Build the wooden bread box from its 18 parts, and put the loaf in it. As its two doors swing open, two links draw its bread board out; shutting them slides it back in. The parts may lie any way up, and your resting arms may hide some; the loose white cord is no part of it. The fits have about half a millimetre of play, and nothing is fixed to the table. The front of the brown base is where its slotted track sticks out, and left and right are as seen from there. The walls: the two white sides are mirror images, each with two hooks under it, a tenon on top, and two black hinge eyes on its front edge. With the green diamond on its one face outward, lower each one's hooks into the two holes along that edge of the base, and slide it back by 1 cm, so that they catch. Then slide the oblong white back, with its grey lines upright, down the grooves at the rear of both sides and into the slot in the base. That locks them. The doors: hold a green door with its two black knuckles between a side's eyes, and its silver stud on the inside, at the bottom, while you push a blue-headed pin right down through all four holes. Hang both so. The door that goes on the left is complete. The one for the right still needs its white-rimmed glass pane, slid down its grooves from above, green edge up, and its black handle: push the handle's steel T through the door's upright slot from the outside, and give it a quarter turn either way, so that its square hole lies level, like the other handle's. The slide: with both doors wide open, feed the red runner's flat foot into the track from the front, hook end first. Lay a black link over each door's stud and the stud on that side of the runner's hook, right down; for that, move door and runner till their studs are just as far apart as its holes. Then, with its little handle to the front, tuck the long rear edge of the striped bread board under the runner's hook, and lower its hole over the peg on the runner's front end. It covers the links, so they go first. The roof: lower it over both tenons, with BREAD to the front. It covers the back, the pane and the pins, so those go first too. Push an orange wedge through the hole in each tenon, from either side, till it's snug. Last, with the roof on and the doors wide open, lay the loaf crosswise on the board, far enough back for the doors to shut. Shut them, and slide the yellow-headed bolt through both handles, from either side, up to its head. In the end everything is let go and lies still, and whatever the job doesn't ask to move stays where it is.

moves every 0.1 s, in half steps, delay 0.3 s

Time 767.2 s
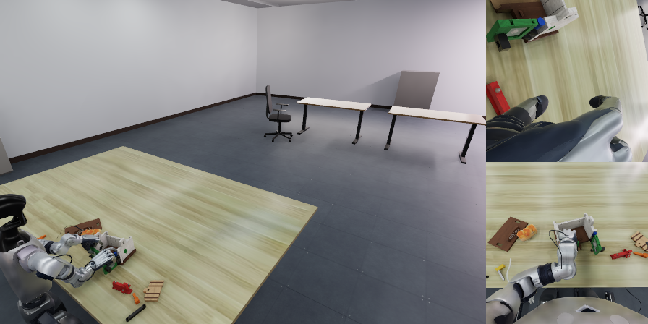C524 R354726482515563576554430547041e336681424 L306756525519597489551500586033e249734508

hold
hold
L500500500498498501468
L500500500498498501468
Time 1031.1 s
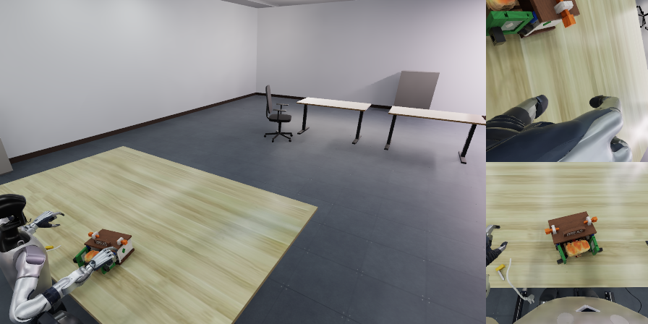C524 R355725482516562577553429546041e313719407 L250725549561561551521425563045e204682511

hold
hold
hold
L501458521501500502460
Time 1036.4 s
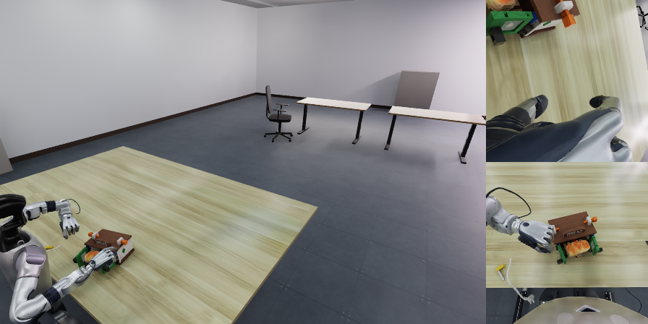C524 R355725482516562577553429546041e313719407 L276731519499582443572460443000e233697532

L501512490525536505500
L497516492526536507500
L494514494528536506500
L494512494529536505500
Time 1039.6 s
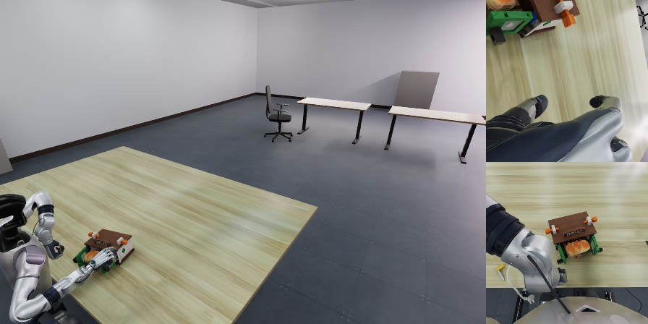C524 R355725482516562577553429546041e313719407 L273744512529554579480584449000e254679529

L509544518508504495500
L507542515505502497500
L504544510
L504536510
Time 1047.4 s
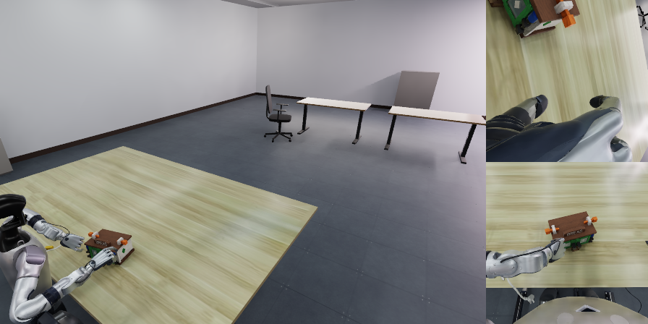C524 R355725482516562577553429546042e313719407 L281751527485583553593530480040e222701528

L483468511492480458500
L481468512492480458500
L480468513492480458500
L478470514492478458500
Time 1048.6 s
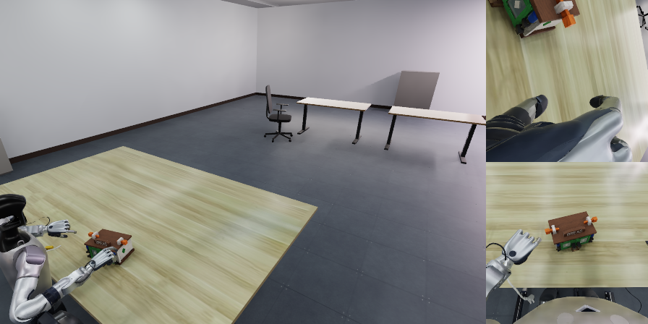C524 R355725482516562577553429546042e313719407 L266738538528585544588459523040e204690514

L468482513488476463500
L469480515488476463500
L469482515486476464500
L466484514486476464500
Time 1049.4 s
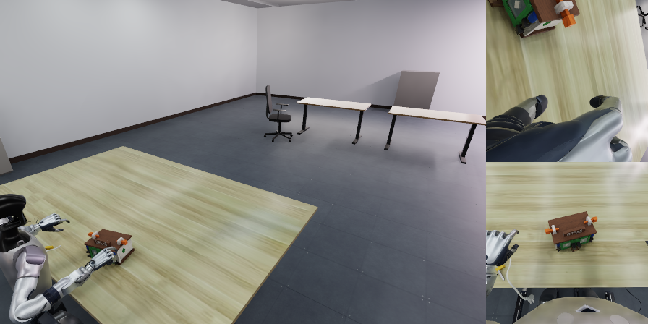C524 R355725482516562577553429546042e313719407 L257730545550573546554432549040e204685512

L465484515486474464500
L477492508492484477500
L485500502495492489500
L492506498
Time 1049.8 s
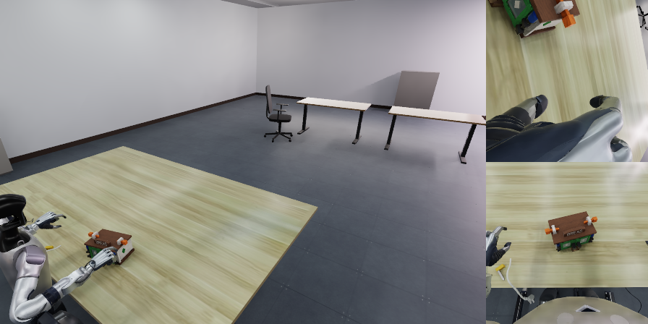C524 R355725482516562577553429546042e313719407 L252725549560562550528425560040e204684511

L495508496
L494508494
L496506493
L497506495
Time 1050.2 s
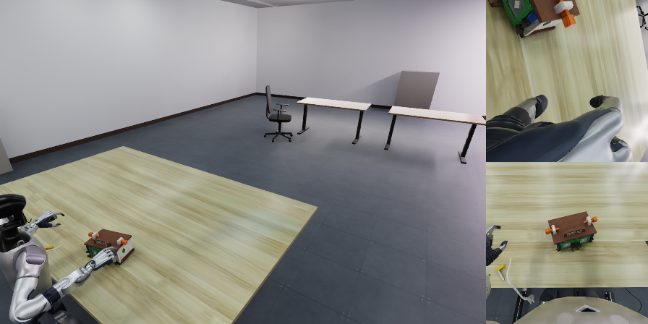C524 R355725482516562577553429546042e313719407 L250724550562559551521425562040e204683511

L497502499
hold
hold
hold
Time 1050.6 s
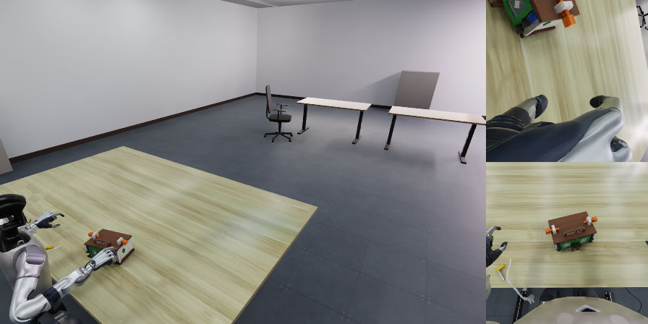C524 R355725482516562577553429546042e313719407 L250725549561560551521425563040e204682511

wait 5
L507470533497498502500
L514438570495496503500
L510432572510502501500
L505452552523508499500
L495478525538510500500
L495484510546510501500
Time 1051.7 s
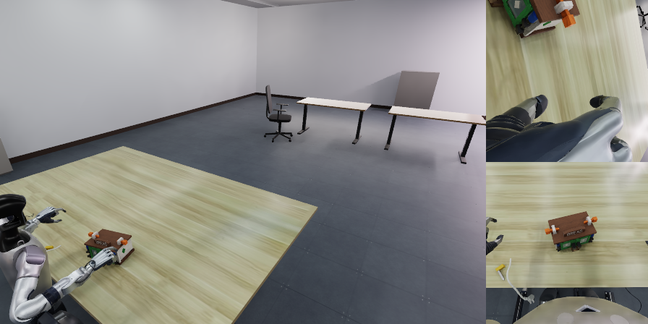C524 R355725482516562577553429546042e313719407 L251718557560562551522426563040e204680510

L493494500549504502500
L492496498550496501500
L491498496548490498500
L491496496547484496500
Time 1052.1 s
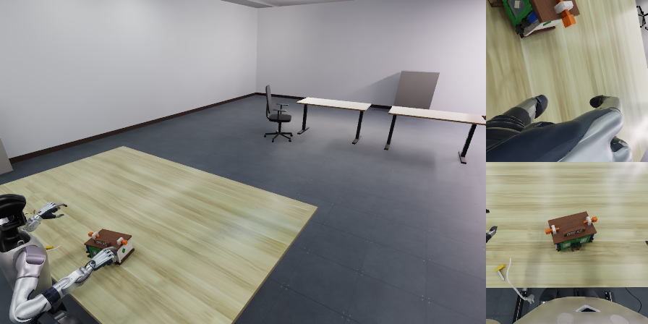C524 R355725482516562577553429546042e313719407 L250716560562551559524416548040e204682511

L494478502551478491500
L505452508558476487500
L500464504550472489500
L494478499541468490500
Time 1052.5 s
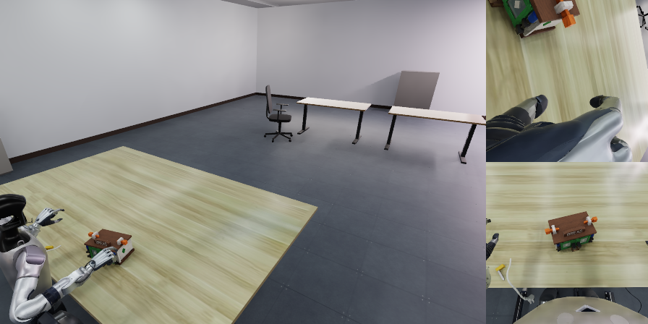C524 R355725482516562577553429546042e313719407 L247721558556535575519406529040e202696511

L492484498536466489500
L491488496530464488500
L491488496526462486500
L491490496525460484500
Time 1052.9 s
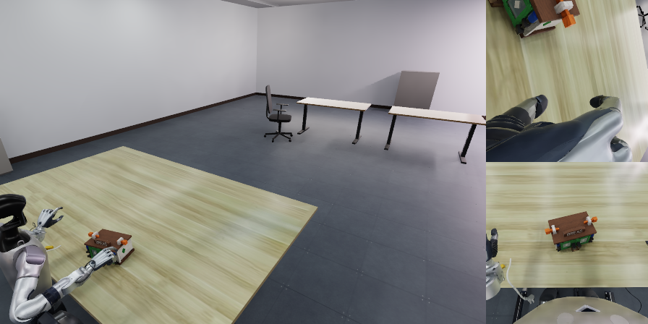C524 R355725482516562577553429546042e313719407 L247719559544515588510401512040e203710508

L491490496521460482500
L489492498519460481500
L488494496513460480500
L486496497512460478500
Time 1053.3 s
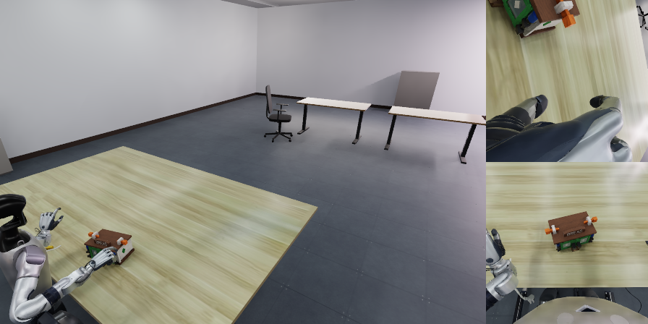C524 R355725482516562577553429546042e313719407 L245720559520500598497400501040e210725504

L486496497509462477500
L486498497508464479500
L491494496507476486500
L495492496506486494500
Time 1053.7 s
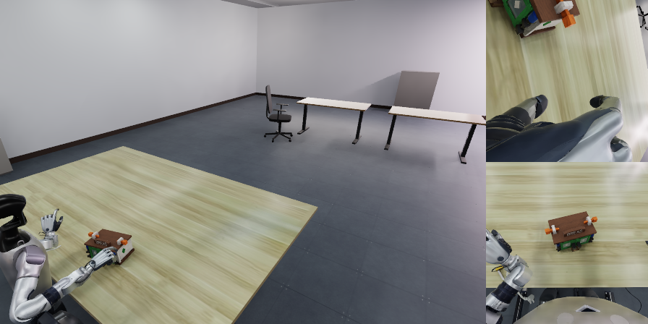C524 R355725482516562577553429546042e313719407 L244721559500495600485401495040e219734501

L500488496506496498500
L502490496
L505490497
L505492497
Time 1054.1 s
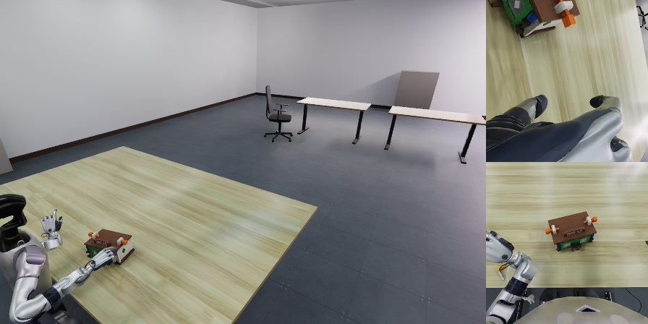C524 R355725482516562577553429546042e313719407 L242722559485495599479403492040e226738499

L505492497
L503494498
L502496499
hold
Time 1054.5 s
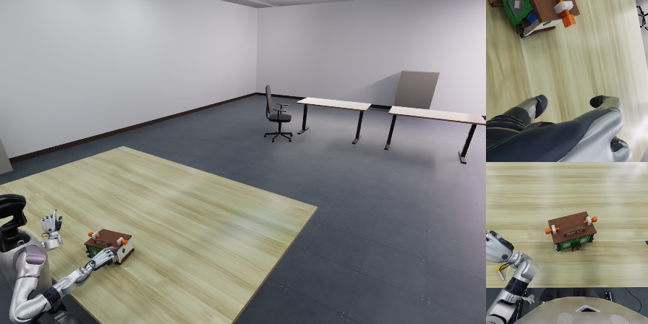C524 R355725482516562577553429546042e313719407 L242721558485494599479403491040e227738499

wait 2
L478502507497486499500
L455506515493470497500
L436512519488460493500
L433516521485458491500
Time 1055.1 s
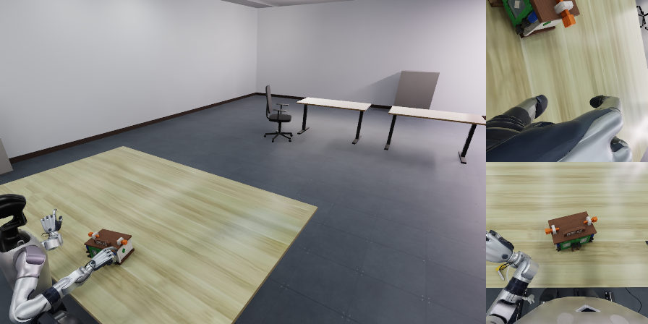C524 R355725482516562577553429546042e313719407 L242720558485493599478403490040e227738499

L436520519482458487500
L440520517480460484500e537504510
L445524514480460480500e540502510
L449518509484462482500
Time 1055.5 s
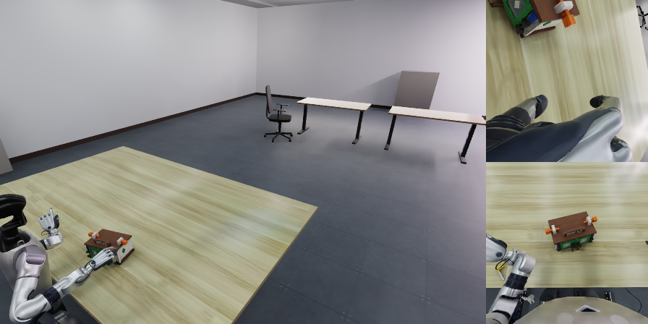C524 R355725482516562577553429546042e313719407 L233721561464498593476404489041e230738501

L452520510483464480500
L457526506480466477500
L463532505478470474500
L466534503479472471500
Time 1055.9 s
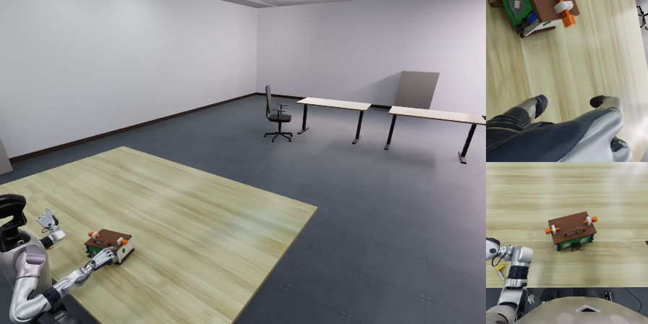C524 R355725482516562577553429546042e313719407 L223724564443513581466406491041e237738504

L471536499478472469500e538488518
L476538499478474466500e541486519
L478534495482474471500
L480532494482476471500
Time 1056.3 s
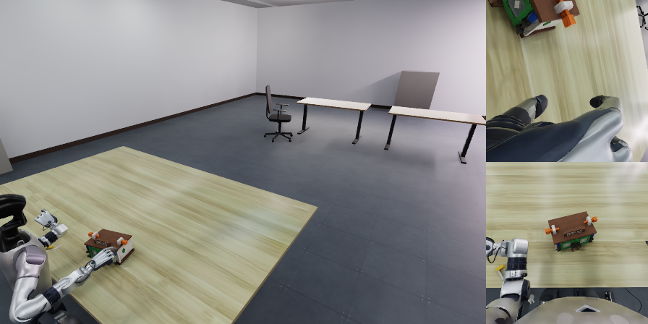C524 R355725482516562577553429546042e313719407 L218728564434530569453412494041e241736508

L486538493481478470500
L490538492482480469500
L494538490481482467500
L495540489483482466500
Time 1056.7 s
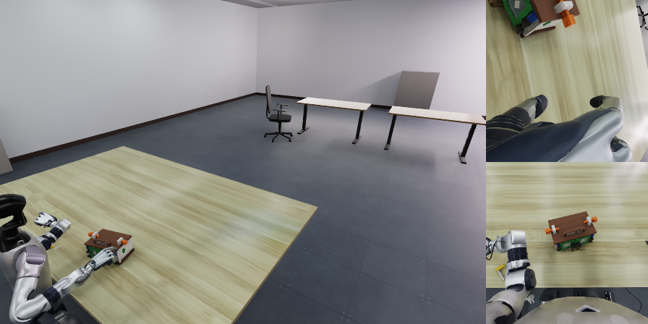C524 R355725482516562577553429546042e313719407 L214734564433551554437423494041e248733511

L499538487482484469500
L500542488483484466500
L504542488483486466500
L506544487485488465500
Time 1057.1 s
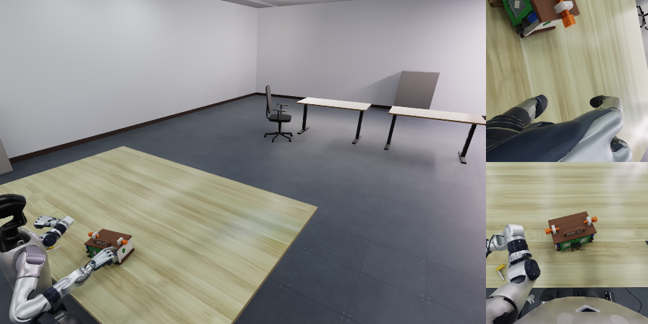C524 R355725482516562577553429546042e313719407 L213741561440570540422437493041e253729514

L505544485485488465500
L507542486486490464500
L510542486486490464500
L511544488486492464500
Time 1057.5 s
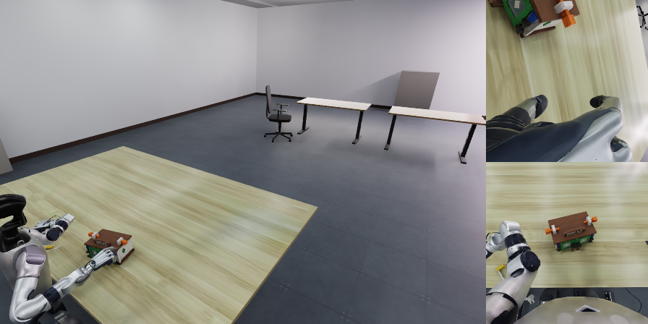C524 R355725482516562577553429546042e313719407 L213750558455585526411456490041e256726517

L512542490487494465500
L512536492489496469500
L511526495492498477500
L507512503496502486500
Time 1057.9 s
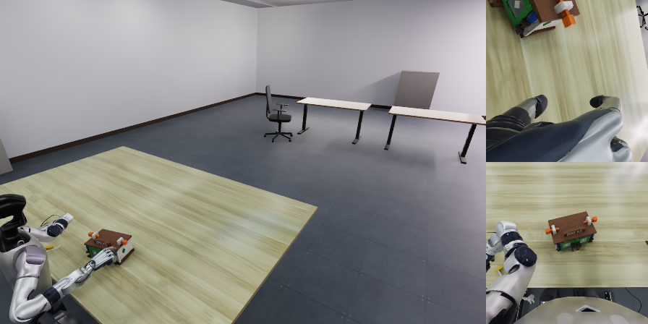C524 R355725482516562577553429546042e313719407 L215760554477596514403479485041e255723520

L508510505498502489500
L505508504499502491500
L504510502498502489500
L507510503498502489500
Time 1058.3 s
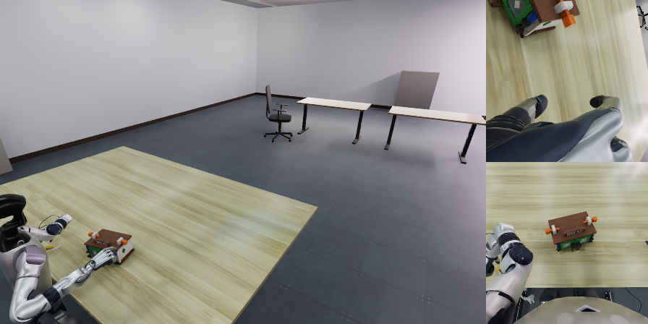C524 R355725482516562577553429546042e313719407 L216764552489599509402490483041e254723521

L502506503497502492500e502492506
L504508502497502492500
L502506503497502492500
L502502506
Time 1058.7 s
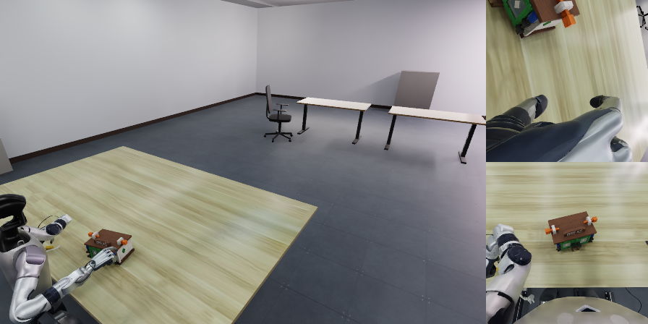C524 R355725482516562577553429546042e313719407 L217767551496600507402497482041e253723521

L499496510
L500494512501506502500
L500492512502506503500
L500492512504506502500
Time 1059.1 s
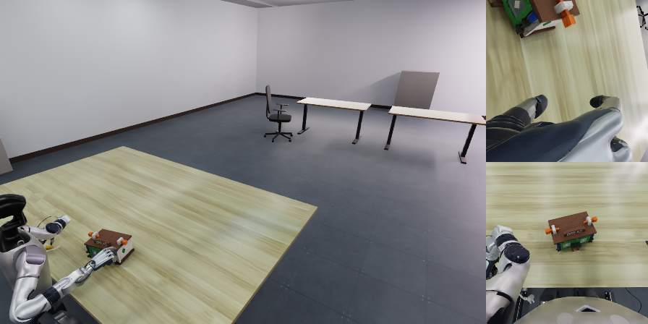C524 R355725482516562577553429546042e313719407 L217769550501600505402502480041e253722522

L500492512502504503500
L498492508
L502498503
L504502500
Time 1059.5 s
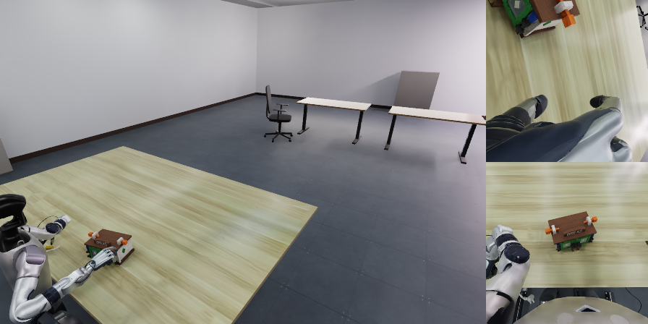C524 R355725482516562577553429546042e313719407 L217769550501600505402502482041e253722522

hold
hold
hold
hold
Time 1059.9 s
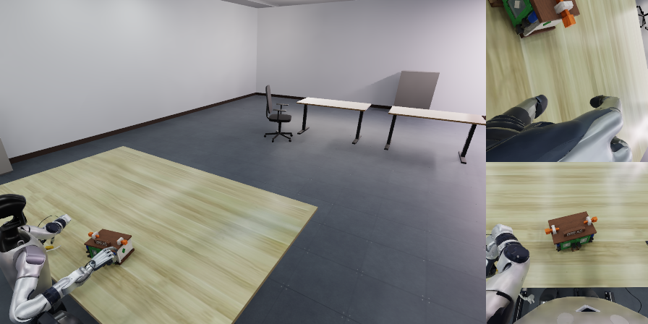C524 R355725482516562577553429546042e313719407 L217768551500600506402501482041e253722522

hold
L500514500
L498524501
L504530502
L503526505
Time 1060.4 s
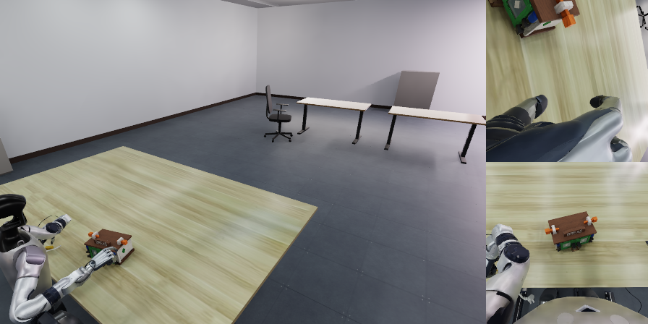C524 R355725482516562577553429546042e313719407 L217768551499600506402500482041e253722522

L505524504
L505522504
L505516504
L505514504
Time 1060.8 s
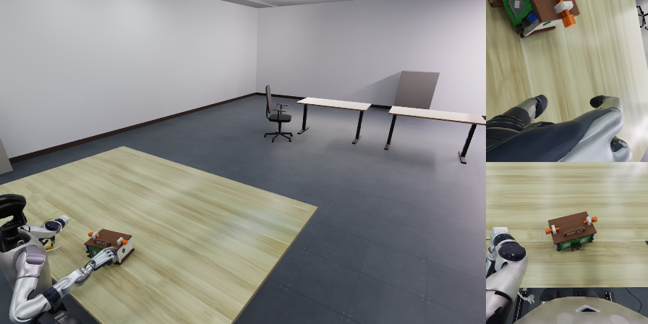C524 R355725482516562577553429546042e313719407 L217772551498600505402499482041e251721523

L505514504
L505516504
L505510504
L505506504
